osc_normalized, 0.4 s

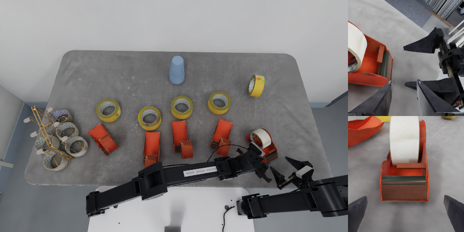R 173 -471 54, 77 43 -46, 48 -88 -2, 86. L 168 -378 112, 21 -86 -45, -80 -42 42, 27. Camera 0 1 907, 42 -1 -91, 1 -100 1

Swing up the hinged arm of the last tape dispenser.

[0.000, 0.002, 0.000, 0.000, 0.000, 0.000, -0.99, 0.001, 0.002, -0.018, 0.002, 0.000, 0.005, 0.38]
